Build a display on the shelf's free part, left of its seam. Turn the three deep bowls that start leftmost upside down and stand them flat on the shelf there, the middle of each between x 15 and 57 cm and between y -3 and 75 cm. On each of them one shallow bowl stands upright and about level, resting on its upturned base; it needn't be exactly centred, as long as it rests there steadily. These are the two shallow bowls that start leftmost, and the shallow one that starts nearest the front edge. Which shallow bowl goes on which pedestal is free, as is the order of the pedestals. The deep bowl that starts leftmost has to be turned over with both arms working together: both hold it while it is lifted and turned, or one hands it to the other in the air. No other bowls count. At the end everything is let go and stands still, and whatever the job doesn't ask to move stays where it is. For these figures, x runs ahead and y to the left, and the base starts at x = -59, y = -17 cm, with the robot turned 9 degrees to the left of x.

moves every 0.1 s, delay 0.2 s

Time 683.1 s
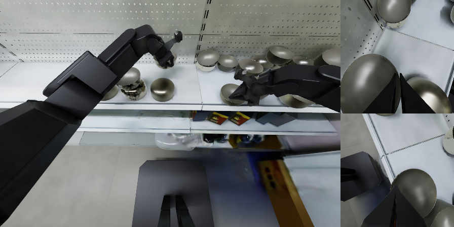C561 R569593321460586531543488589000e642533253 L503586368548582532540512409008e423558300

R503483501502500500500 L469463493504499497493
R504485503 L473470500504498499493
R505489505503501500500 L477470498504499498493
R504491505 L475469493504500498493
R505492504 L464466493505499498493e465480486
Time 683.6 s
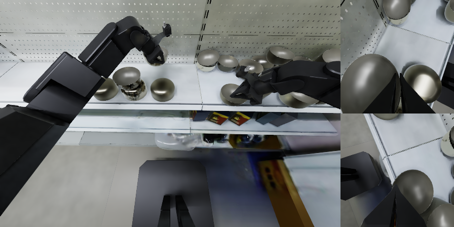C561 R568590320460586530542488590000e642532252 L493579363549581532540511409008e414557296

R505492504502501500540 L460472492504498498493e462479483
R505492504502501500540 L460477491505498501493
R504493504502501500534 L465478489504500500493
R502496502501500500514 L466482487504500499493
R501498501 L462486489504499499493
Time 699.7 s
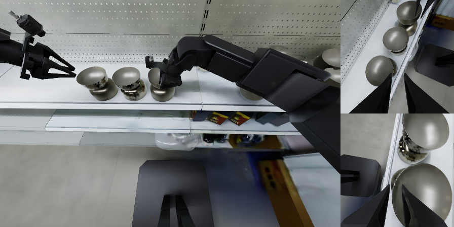C561 R491586330448585505488487598026e589548304 L420561323551578535541514410027e366526237

hold
R501491499
R501481498
R501463495
R501447492503499501500
R504439485505498502500
R507441478505499502500
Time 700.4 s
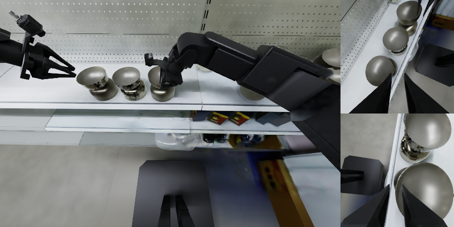C561 R492581327450587501489492599026e590546304 L420561323551578535541514410027e366526237

R509454475504498502500
R507463477504497502500e516465499
R504477487504498502500e511471500
R506488495505498499500
R501496496
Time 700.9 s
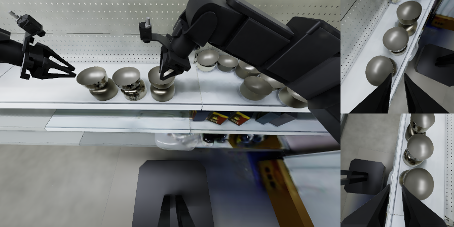C561 R494561319448585503490490599026e595535305 L420561323551578535541514410027e366526237

R501498496
R501498496
R501498496
R501498498
hold
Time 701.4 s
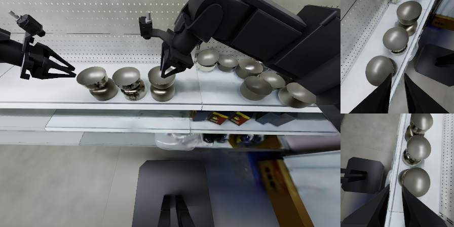C561 R495559318448585504488488599026e596531305 L420561323551578535541514410027e366526237

hold
hold
hold
hold
hold
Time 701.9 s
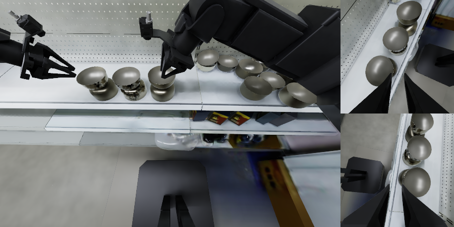C561 R495559318448585504488488599026e596531304 L420561323551578535541514410027e366526237

hold
hold
hold
hold
hold
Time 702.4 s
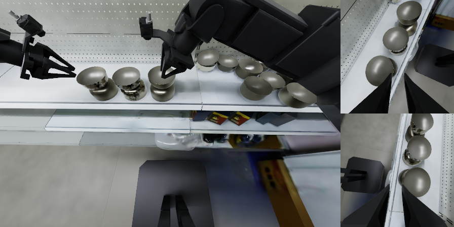C561 R495559318448585504488488599026e596531304 L420561323551578535541514410027e366526237

hold
hold
hold
hold
hold
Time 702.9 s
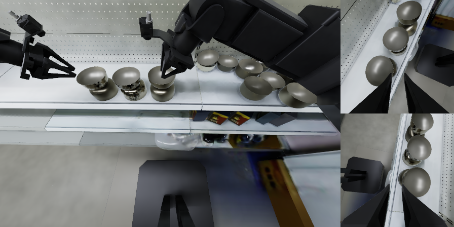C561 R495559318448585504488488599026e596531304 L420561323551578535541514410027e366526237

done
